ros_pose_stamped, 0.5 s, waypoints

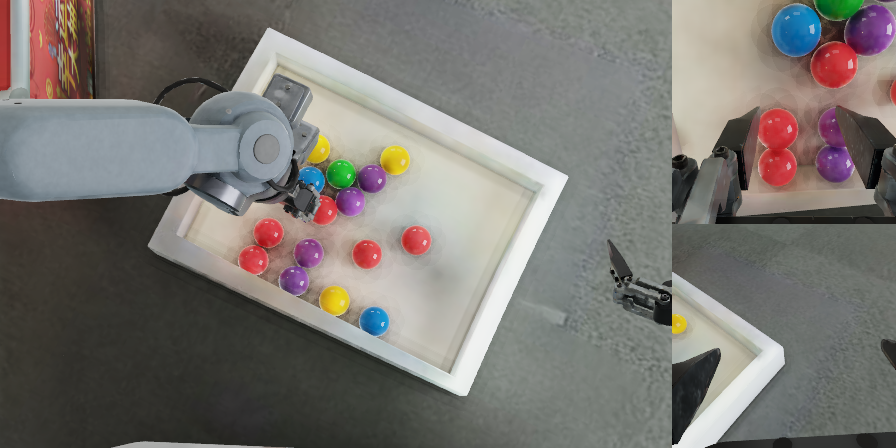R 310 -340 240, 79 21 -58, 27 -96 1, 101. L 352 62 100, 2 -9 -100, -41 -91 7, 50. Camera 122 -8 1188, 19 1 -98, 4 -100 0
right_pose: {position: {x: 0.3095, y: -0.3398, z: 0.2404}, orientation: {x: -0.880, y: -0.121, z: -0.456, w: 0.059}}
right_gripper: {position: 0.1014}
left_pose: {position: {x: 0.3518, y: 0.0625, z: 0.1000}, orientation: {x: 0.977, y: -0.209, z: 0.019, w: 0.041}}
left_gripper: {position: 0.0500}

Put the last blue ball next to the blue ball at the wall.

left_pose: {position: {x: 0.3830, y: 0.0453, z: 0.0919}, orientation: {x: 0.978, y: -0.208, z: 0.008, w: 0.016}}
left_gripper: {position: 0.0495}
